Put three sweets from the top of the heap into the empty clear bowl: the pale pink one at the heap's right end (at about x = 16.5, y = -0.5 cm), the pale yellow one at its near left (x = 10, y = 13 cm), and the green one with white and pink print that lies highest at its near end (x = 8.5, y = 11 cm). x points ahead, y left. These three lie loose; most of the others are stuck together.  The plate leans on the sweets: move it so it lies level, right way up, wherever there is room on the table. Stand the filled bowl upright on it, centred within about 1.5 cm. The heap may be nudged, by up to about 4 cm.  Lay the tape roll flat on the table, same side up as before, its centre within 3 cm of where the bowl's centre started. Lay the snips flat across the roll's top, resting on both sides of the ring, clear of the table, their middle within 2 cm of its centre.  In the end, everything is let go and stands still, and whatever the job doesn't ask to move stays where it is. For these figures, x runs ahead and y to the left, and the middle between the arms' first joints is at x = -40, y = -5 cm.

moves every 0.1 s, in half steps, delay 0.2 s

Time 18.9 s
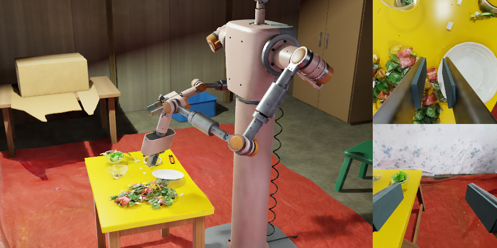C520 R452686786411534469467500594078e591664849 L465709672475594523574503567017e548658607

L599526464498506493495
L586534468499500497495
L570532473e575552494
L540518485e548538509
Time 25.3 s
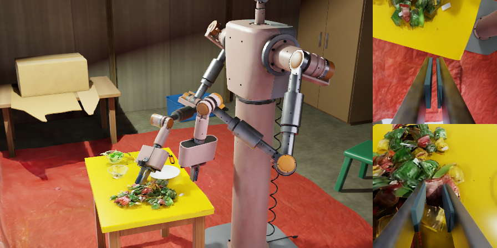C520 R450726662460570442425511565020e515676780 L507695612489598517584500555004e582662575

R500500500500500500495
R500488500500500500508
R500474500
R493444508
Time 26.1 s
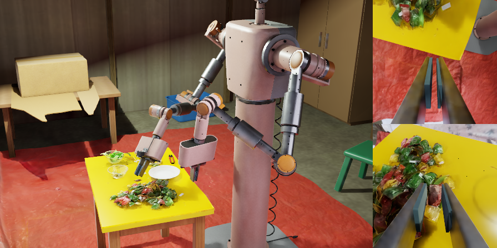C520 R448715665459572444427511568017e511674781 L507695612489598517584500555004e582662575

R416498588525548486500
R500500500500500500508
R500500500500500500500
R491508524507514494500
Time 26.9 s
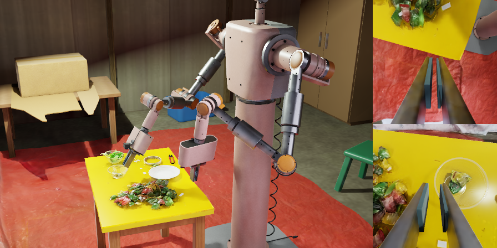C520 R434713680453583470453505588013e505669774 L507695612489598517584500555004e582662575

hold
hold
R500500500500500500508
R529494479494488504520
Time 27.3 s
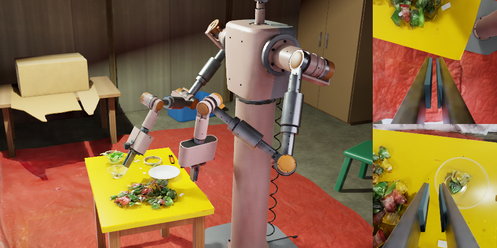C520 R434713680453583470452505588011e506669775 L507695612489598517584500555004e582662575

R559490460488476508521
R590490442483464511500
R607488431480456514500e519528547
R576512445483468511500e503516539
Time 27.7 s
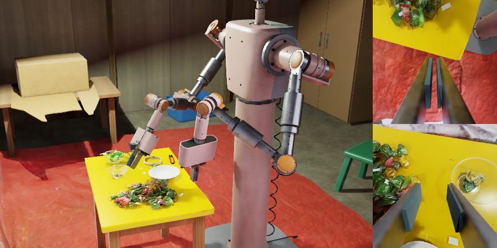C520 R442712674454579459441507581031e509672777 L507695612489598517584500555004e582662575

R538536461491478507500
R509540482497490503500
R491534495
R492520499
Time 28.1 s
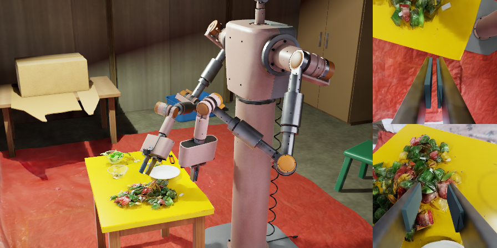C520 R455715663459570442425510565031e511676784 L507695612489598517584500555004e582662575

R498506499e486496503
Re488496504
hold
hold
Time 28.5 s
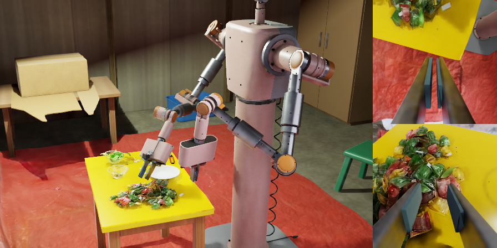C520 R454719663459571442425511565031e510675784 L507695612489598517584500555004e582662575

hold
R489518500
R478538501
R480536501
R487524501
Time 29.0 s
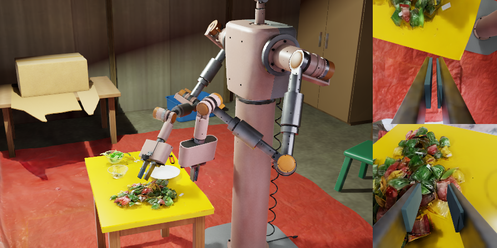C520 R453721662459570441425511565031e509675784 L507695612489598517584500555004e582662575

R490516498e480492503
R492514499e478492502
R494510500502498501495
R497506501500498500495
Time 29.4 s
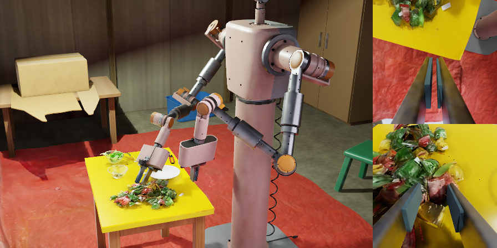C520 R450726662460570442425511565031e507674784 L507695612489598517584500555004e582662575

R498502499500500500495
R499502502500500500495
R500500500500500500495
R500502500500500500495
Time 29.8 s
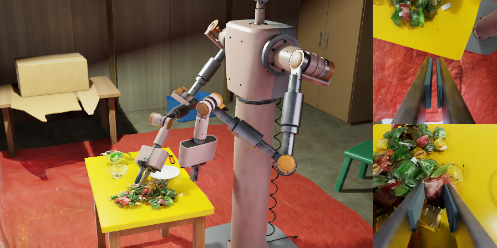C520 R450726662460570441424511564023e505673785 L507695612489598517584500555004e582662575

R500500500500500500495
R499502502500500500495
R500492500500500500495
R500484500500500500508
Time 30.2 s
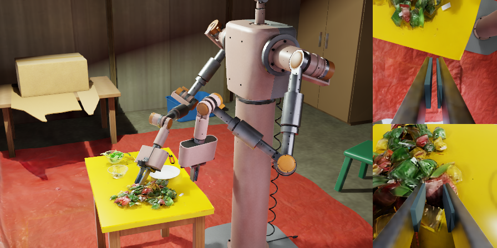C520 R450726662460570441424511564021e505673785 L507695612489598517584500555004e582662575

R500482500
R500482500
R500474500
R498464499e478490502
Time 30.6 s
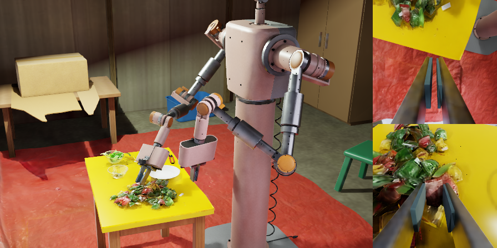C520 R450725662460571441424510564021e505673785 L507695612489598517584500555004e582662575

R498476499e480490503
R497492501
hold
hold
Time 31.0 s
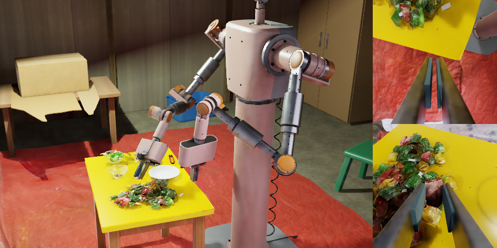C520 R449718662460570441424510564021e502672786 L507695612489598517584500555004e582662575

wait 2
R489488513
R476474525
R459474540503506497500
R452476550506512496500
R448486553514528492500
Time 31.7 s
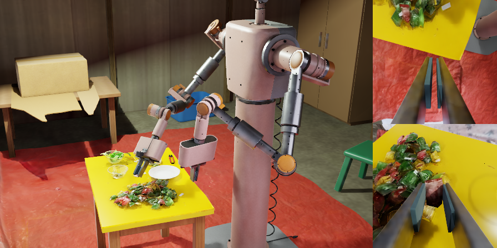C520 R447717666460571442425510565021e500672787 L507695612489598517584500555004e582662575

R448494555519542488500
R448496553521542489500
R448498555521542489500
R454500549519536490500
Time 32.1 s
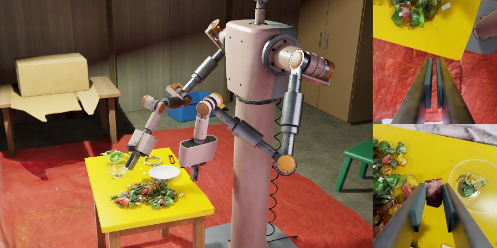C520 R436715678454580461442507581021e496668785 L507695612489598517584500555004e582662575

R462498539514530490500e471464468
R480498518507516494500e478476483
R492496504
hold
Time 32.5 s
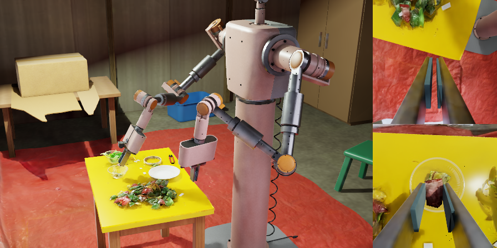C520 R427714688453586482465501594021e492662777 L507695612489598517584500555004e582662575

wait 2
R490522492
R478544483
R483542489
R489532496
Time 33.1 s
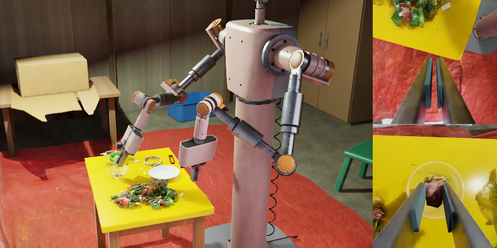C520 R425717687453587483466500594021e491661776 L507695612489598517584500555004e582662575

R494518498502500501514
R498506499502500501508
hold
Re492496505
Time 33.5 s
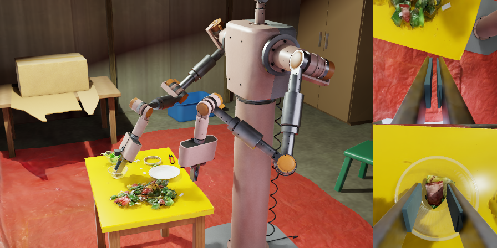C520 R423723686453587483466500594030e492660774 L507695612489598517584500555004e582662575

Re492496505
hold
hold
hold
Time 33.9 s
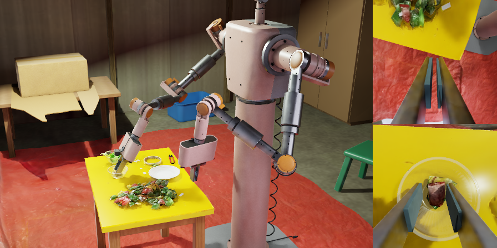C520 R423723686453587483465499594029e491660774 L507695612489598517584500555004e582662575

R504476508
R508450514
R510464514487518489500
R509486516475536476500
R510496519472542471500
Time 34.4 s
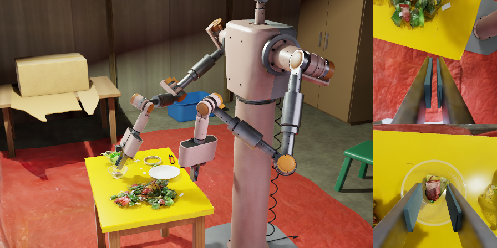C520 R424717687454587483468501595029e490660776 L507695612489598517584500555004e582662575

R513498524474542471500
R514498525474540471500
R516500527474540471500
R517502528474542473500
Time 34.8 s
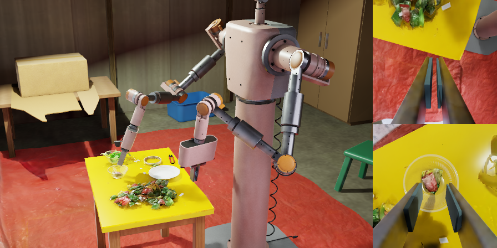C520 R427716691466591478500524597029e492662779 L507695612489598517584500555004e582662575

R516502527474542473500e512522536
R513500524479532477500e506516534
R509500521484524481500
R507502511491514490500
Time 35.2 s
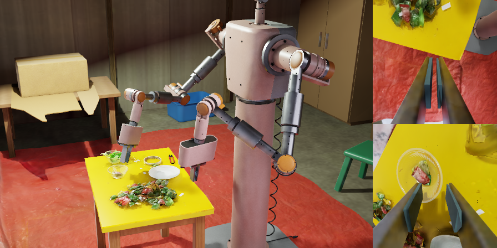C520 R430716697477592469535538586029e494667784 L507695612489598517584500555004e582662575

R500500504
hold
hold
hold
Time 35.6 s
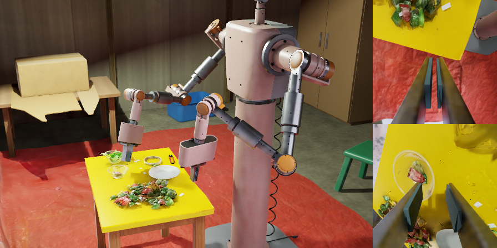C520 R431716698480592465545540580029e496668787 L507695612489598517584500555004e582662575

R495518492
R489534483498500499500
R490536486
R493532489
R495526490
R497520490
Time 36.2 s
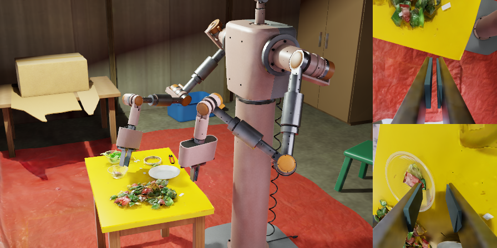C520 R429722696480591465545541579029e496668785 L507695612489598517584500555004e582662575

R498512495500500500495
R499506497500500500495e489494507
R500502500500500500492e488496508
R499500502502500501492
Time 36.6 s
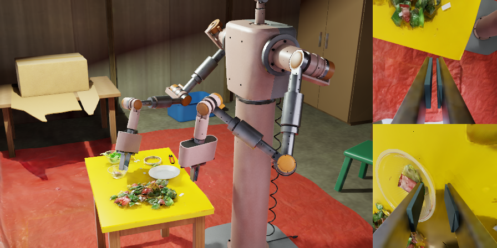C520 R429725695480591464545541579025e496668784 L507695612489598517584500555004e582662575

R500500500500500500492
R500500500500500500493
R500500500500500500495
R500500500500500500495
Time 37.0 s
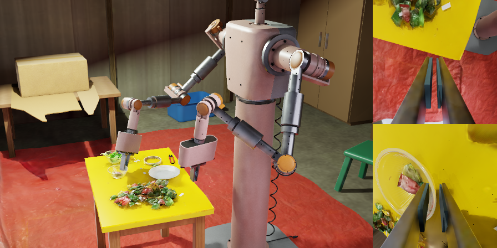C520 R429725695480591465545541579011e495667785 L507695612489598517584500555004e582662575

hold
hold
hold
R500486500
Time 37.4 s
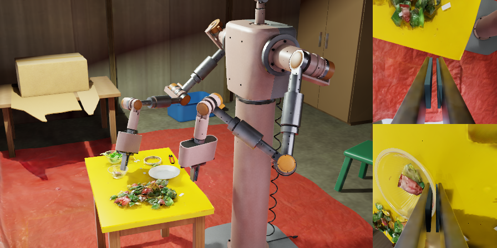C520 R429725695480591465545541579003e495667785 L507695612489598517584500555004e582662575

R501470498
R519454501
R540446502
R565466503
R585494506
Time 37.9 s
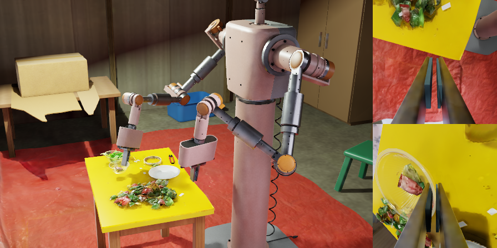C520 R431718695480591465546540579003e495668786 L507695612489598517584500555004e582662575

R595504507
R596504506
R594504505
R596504506e545526523
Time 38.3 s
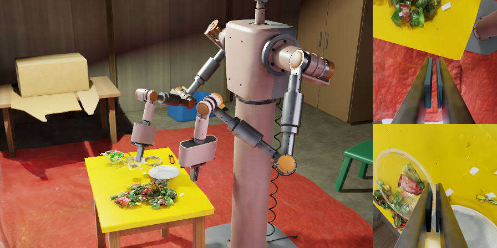C520 R449716696480591465546541579003e503673789 L507695612489598517584500555004e582662575

R596504506e543522522
R596506506
R585504506
R575504504
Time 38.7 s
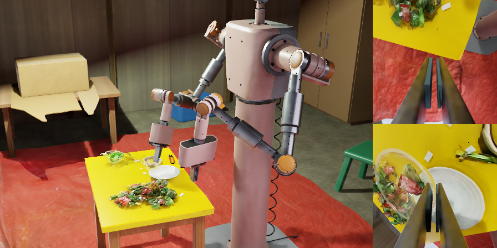C520 R468716697480591465546541579003e513679793 L507695612489598517584500555004e582662575

R542502501
R515502501
hold
hold
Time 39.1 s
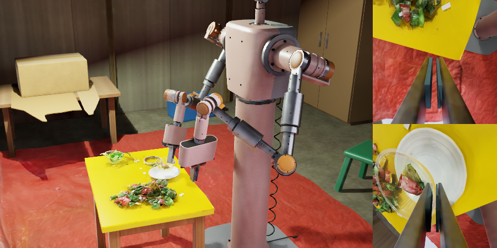C520 R481718698480592465545540580003e521682796 L507695612489598517584500555004e582662575

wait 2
R495520502
R490540503
R494538504
R500526504
R502514501500500500522
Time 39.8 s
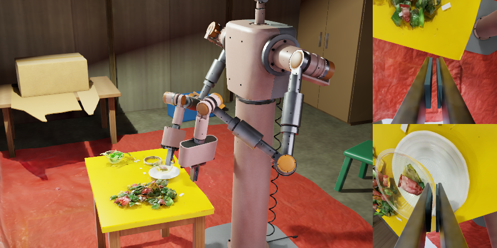C520 R479721698480591464546541579003e521682797 L507695612489598517584500555004e582662575

R502506501501500498522
R500502500501500498507e488498504
Re488498504
hold
